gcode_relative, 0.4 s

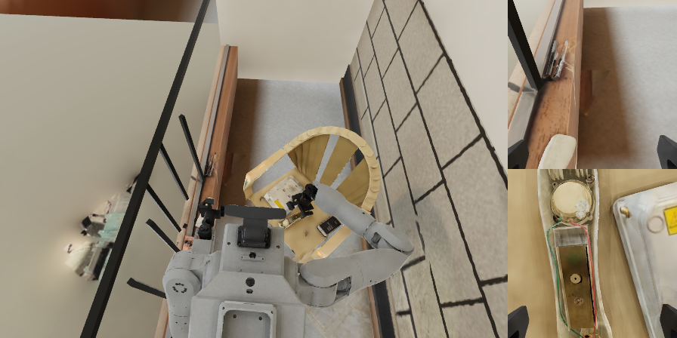R 447 -230 130, -17 23 -96, 89 45 -5, 89. L 441 239 185, 93 -1 -37, -2 -100 -2, 89. Camera -141 -17 1523, 52 3 -86, 7 -100 0

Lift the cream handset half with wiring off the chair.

T1 G91 G1 X2.0 Y-13.4 Z1.5 A4.0 B4.3 C3.3 S89.1
